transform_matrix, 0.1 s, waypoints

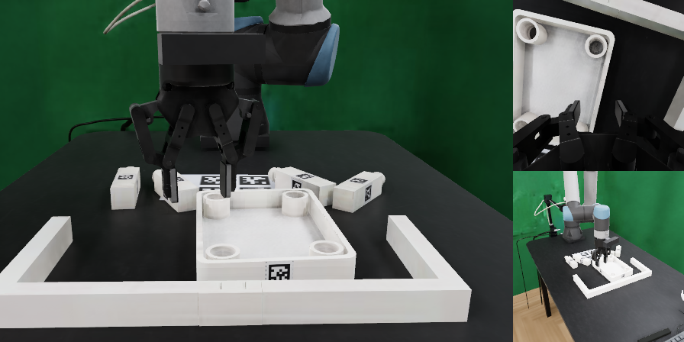R 518 -73 72, 0 0 -100, 21 -98 -1, 48. Camera 1030 -74 232, -96 12 -27, 12 99 1
matrix: 0.979 0.206 -0.003 0.518 0.206 -0.979 0.005 -0.073 -0.002 -0.005 -1.000 0.072; gripper: 0.048

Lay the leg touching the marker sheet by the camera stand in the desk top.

matrix: 0.977 0.211 -0.005 0.516 0.211 -0.977 0.005 -0.072 -0.004 -0.006 -1.000 0.071
